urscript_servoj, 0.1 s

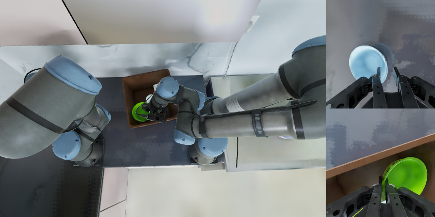R joints -11 -65 -154 -35 90 -95, 186 -38 86, 5 28 -96, 11 95 28, 6. L joints -33 -72 -157 -28 106 39, 202 507 57, -11 32 -94, 31 -89 -34, 29. Camera -143 -106 890, 40 1 -91, -2 -100 -2
servoj([-0.1933, -1.1363, -2.6859, -0.6052, 1.5787, -1.6608]) # right
rq_move(239) # right
servoj([-0.5713, -1.2524, -2.7376, -0.4917, 1.8418, 0.6801]) # left
rq_move(171) # left

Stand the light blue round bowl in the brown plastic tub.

servoj([-0.1909, -1.2316, -2.7332, -0.4663, 1.5749, -1.6504]) # right
rq_move(255) # right
servoj([-0.5521, -1.3391, -2.7630, -0.3768, 1.8366, 0.7009]) # left
rq_move(170) # left
